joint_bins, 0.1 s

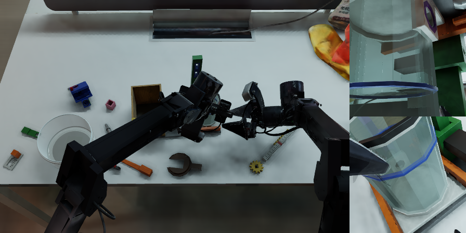R joints 0 128 92 -31 -65 -38, 468 -134 62, 12 90 -41, 84 -32 -45, 81. L joints -40 134 119 -33 -13 166, 497 -63 105, 62 -25 -74, 36 93 -1, 71. Camera -4 -5 852, 51 4 -86, 6 -100 0

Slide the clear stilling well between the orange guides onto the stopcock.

128 128 128 128 128 128 234 127 126 122 134 126 129 86
